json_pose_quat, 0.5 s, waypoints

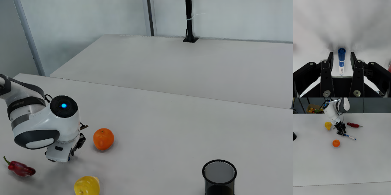R 540 162 21, 18 49 -85, -94 35 0, 40. Camera 48 -620 757, 66 52 -54, 54 -83 -14
{"arm": {"position": [0.540, 0.162, 0.021], "rotation": [0.224, -0.548, 0.790, 0.156], "gripper": 0.040}}

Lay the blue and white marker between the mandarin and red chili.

{"arm": {"position": [0.538, 0.152, 0.071], "rotation": [0.225, -0.548, 0.790, 0.157]}}
